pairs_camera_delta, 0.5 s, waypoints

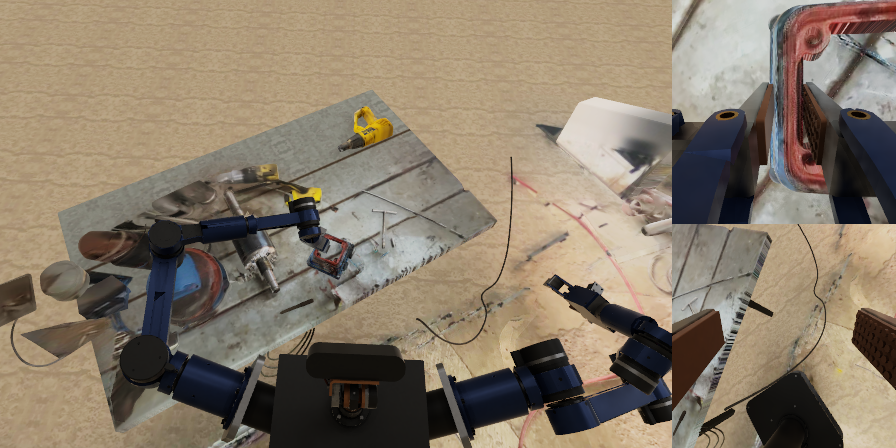R 549 170 993, 4 -5 100, 75 66 0, 75. L -61 76 1412, 3 16 99, 90 42 -9, 18. Camera 1324, 1 -52 -85

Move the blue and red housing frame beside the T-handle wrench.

R: position x=+0 y=+0 z=+0 | L: position x=+55 y=-17 z=+3 rotation rx=-0.2 ry=-6.7 rz=-11.6 grip=-7
